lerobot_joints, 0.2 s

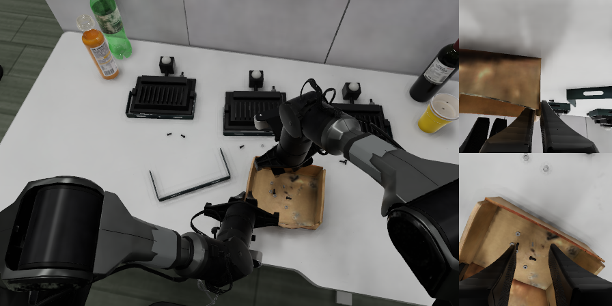R joints 36 116 -78 -3 58 7, 319 -91 69, 2 0 -100, 47 -88 1, 35. L joints -76 118 -57 78 48 38, 240 -20 50, 73 -4 -68, -2 100 -8, 6. Camera 13 -28 705, 45 9 -89, 19 -98 0
{"right_j1.pos": 36.4, "right_j2.pos": 116.3, "right_j3.pos": -78.5, "right_j4.pos": -2.9, "right_j5.pos": 58.2, "right_j6.pos": 7.2, "right_grip.pos": 35, "left_j1.pos": -76.0, "left_j2.pos": 118.2, "left_j3.pos": -56.8, "left_j4.pos": 77.8, "left_j5.pos": 48.0, "left_j6.pos": 38.0, "left_grip.pos": 6}

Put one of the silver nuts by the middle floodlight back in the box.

{"right_j1.pos": 36.4, "right_j2.pos": 121.3, "right_j3.pos": -95.3, "right_j4.pos": -2.8, "right_j5.pos": 67.9, "right_j6.pos": 4.3, "right_grip.pos": 36, "left_j1.pos": -76.0, "left_j2.pos": 118.2, "left_j3.pos": -56.8, "left_j4.pos": 77.8, "left_j5.pos": 48.0, "left_j6.pos": 38.0, "left_grip.pos": 3}
